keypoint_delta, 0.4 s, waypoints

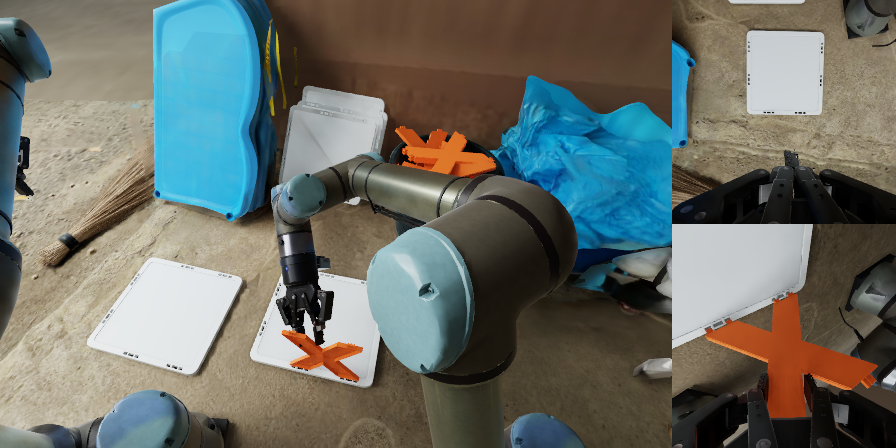R -52 704 321, 17 55 -82, 81 -55 -20, 41. L -592 465 508, 0 100 0, -25 0 -97, 0. Camera 853, 0 74 67, 100 0 0

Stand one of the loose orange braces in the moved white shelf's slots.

R500506500513490497488507503 L500500500501500504499500495
